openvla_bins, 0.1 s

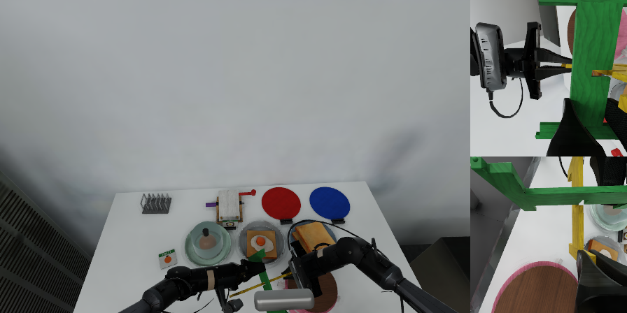R 150 342 725, -60 55 59, -32 -83 45, 6. L 64 322 710, 93 0 37, -31 54 78, 40. Camera 959, -2 -70 -71

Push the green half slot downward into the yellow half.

128 128 128 128 128 128 0 127 129 130 128 128 128 0
